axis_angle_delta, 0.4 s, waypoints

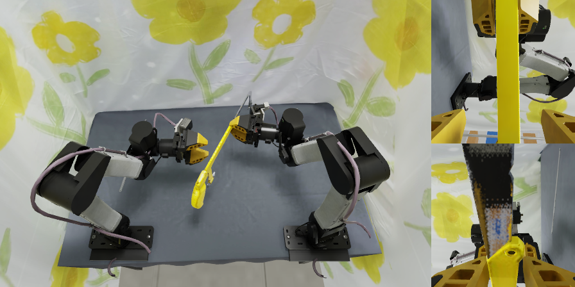R 310 -51 183, 20 98 -1, -6 1 -100, 25. L 232 40 185, -2 -100 -2, 5 -2 100, 59. Camera -146 -14 872, 50 2 -87, 0 -100 -2

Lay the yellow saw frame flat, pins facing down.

right gripper: 0.0
left position: 0.8 -4.5 0.1; rotation: -0.56 0.60 0.57 2.4; gripper: 6.0
